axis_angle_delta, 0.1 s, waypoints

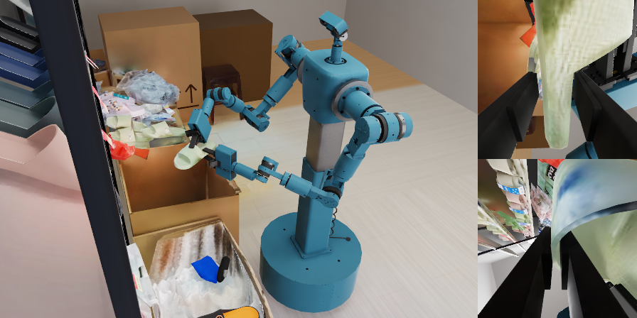R 610 -66 1002, 50 77 -40, -35 -25 -90, 6. L 550 -69 951, 59 -81 3, -1 3 100, 31. Base. Camera 881 1468 1992, -25 -79 -56, -95 30 0

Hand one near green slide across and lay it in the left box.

right position: 0.1 -0.2 0.0; rotation: -0.04 0.23 -0.97 0.6; gripper: 0.0
left position: 0.0 0.0 0.2; rotation: -0.81 0.48 0.34 0.8; gripper: 0.0
base: 0.0 0.0 0.0
